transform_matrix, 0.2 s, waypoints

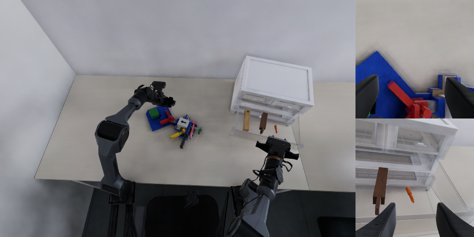R 216 -423 206, 81 -46 -37, -41 -89 22, 41. L 451 100 126, 34 -39 -85, -32 -90 29, 69. Camera -93 13 992, 46 2 -89, 3 -100 -1
right matrix: 0.430 -0.408 0.805 0.216 0.023 -0.887 -0.462 -0.423 0.903 0.217 -0.372 0.206; gripper: 0.041
left matrix: 0.882 -0.324 0.342 0.451 -0.178 -0.901 -0.395 0.100 0.436 0.288 -0.853 0.126; gripper: 0.069

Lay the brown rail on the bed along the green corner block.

right matrix: 0.503 -0.458 0.733 0.228 -0.051 -0.862 -0.504 -0.446 0.863 0.216 -0.457 0.209; gripper: 0.043
left matrix: 0.897 -0.344 0.278 0.447 -0.169 -0.848 -0.503 0.048 0.408 0.404 -0.819 0.143; gripper: 0.064
